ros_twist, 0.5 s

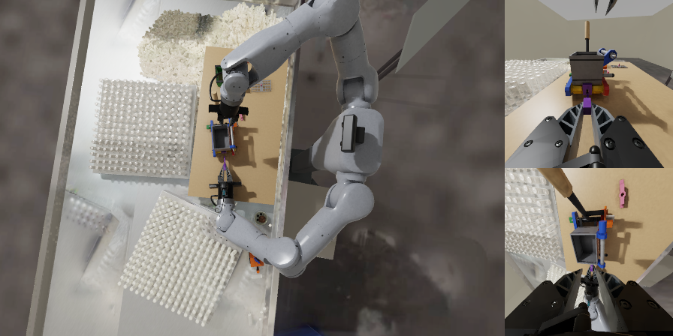R 459 -41 278, 16 41 -90, -97 -10 -21, 22. L 465 114 117, 18 -94 -29, -98 -19 0, 9. Camera 334 175 1167, 1 -7 -100, -99 -10 0

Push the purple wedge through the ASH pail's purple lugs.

right_twist: {linear: {x: -0.004, y: 0.065, z: -0.054}, angular: {x: 0.21, y: 0.10, z: -1.28}}
right_gripper: {position: 0.022}
left_twist: {linear: {x: 0.000, y: 0.000, z: 0.000}, angular: {x: 0.00, y: 0.00, z: 0.00}}
left_gripper: {position: 0.000}
